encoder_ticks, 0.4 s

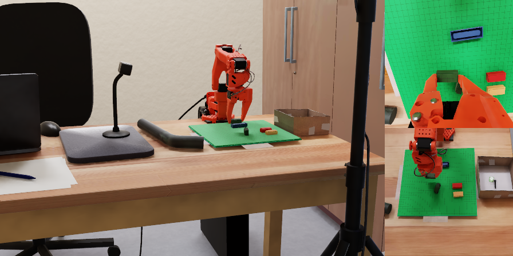R joints 3 2 11 77 -88, 193 -15 42, 0 0 -100, 7 100 0, 30. Camera 1508 -502 352, -94 25 -24, 26 97 0
2078,2068,2174,2929,1042,30

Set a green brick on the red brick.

1851,2242,1924,2998,872,24
